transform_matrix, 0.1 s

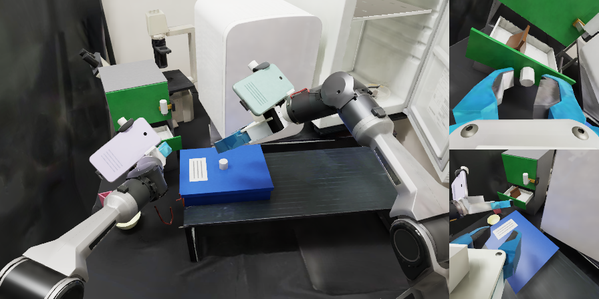R 386 -47 300, 56 58 -59, 72 -70 -1, 52. L 517 151 178, 92 8 -39, 30 -80 52, 38. Camera -219 32 744, 79 -9 -61, -12 -99 -1
right matrix: 0.421 0.716 0.557 0.386 0.418 -0.698 0.581 -0.047 0.805 -0.012 -0.593 0.300; gripper: 0.052
left matrix: 0.273 0.295 0.915 0.517 0.595 -0.800 0.081 0.151 0.756 0.523 -0.394 0.178; gripper: 0.038

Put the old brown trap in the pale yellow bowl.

right matrix: 0.420 0.715 0.559 0.386 0.417 -0.699 0.581 -0.047 0.806 -0.011 -0.592 0.300
left matrix: 0.269 0.292 0.918 0.518 0.597 -0.798 0.079 0.150 0.756 0.527 -0.389 0.182
